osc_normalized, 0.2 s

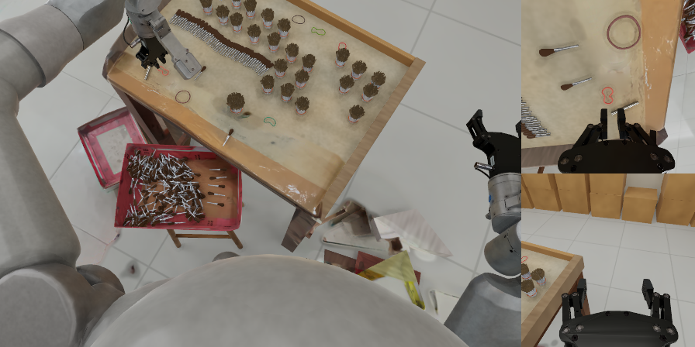R 568 -231 199, 95 15 -27, 16 -99 1, 69. L 495 491 58, 5 14 -99, -95 31 0, 12. Camera 114 41 791, 29 13 -95, 42 -91 0

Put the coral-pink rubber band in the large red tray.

[0.000, 0.000, 0.000, 0.000, 0.000, 0.000, -1.00, 0.014, 0.019, -0.003, 0.010, 0.006, 0.029, 0.64]
